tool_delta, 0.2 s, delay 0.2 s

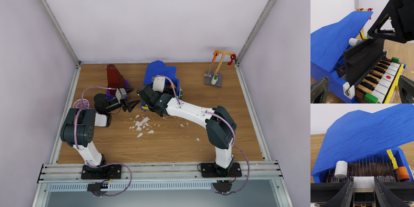R 19 769 538, 14 46 88, 99 -3 -14, 22. L -114 798 505, 89 0 46, 46 -2 -89, 79. Camera 968, -1 87 50, 100 1 0

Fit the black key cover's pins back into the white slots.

R497504503502498502478 L500500500500500500501
